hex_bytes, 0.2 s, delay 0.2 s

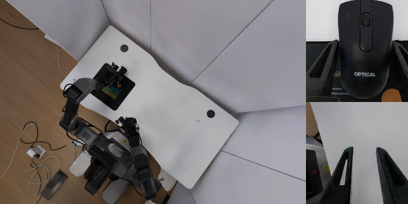R -185 1277 9, -40 79 47, 76 0 64, 26. L -235 1323 341, 38 78 49, 79 0 -61, 56. Camera 1369, 0 99 10, 100 0 0

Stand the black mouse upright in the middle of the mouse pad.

800800800800800800B796477F073A8007EE801D52
